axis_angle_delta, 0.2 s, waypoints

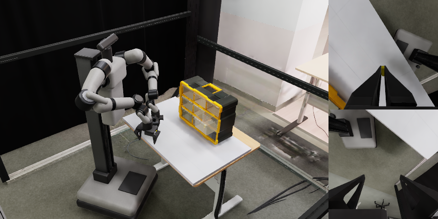R 303 -198 204, -1 -4 -100, 100 -4 -1, 89. L 254 68 70, 12 -22 -97, -93 -36 -4, 7. Camera 831 -1395 1307, -28 78 -56, 94 34 0

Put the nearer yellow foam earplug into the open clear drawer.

right position: 0.0 0.0 0.0; rotation: -0.21 -0.95 -0.22 0.1
left position: 0.9 -0.1 1.2; rotation: 0.25 0.06 -0.97 3.1; gripper: 0.7
